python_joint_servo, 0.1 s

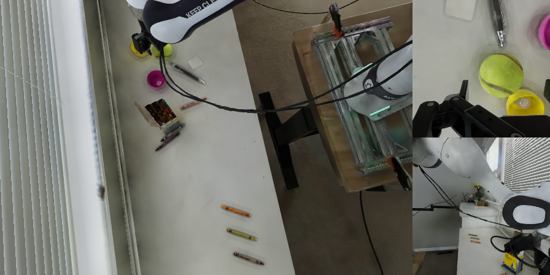R joints -24 34 -2 -97 1 132 34, 611 -293 74, 0 0 -100, 86 50 0, 88. Camera 578 153 800, -4 -17 -98, -97 25 0
arm.servo_j([-0.423, 0.600, -0.029, -1.688, 0.022, 2.303, 0.595])
arm.gripper.move(0.088)

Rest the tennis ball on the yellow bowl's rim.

arm.servo_j([-0.426, 0.628, -0.028, -1.678, 0.022, 2.322, 0.587])
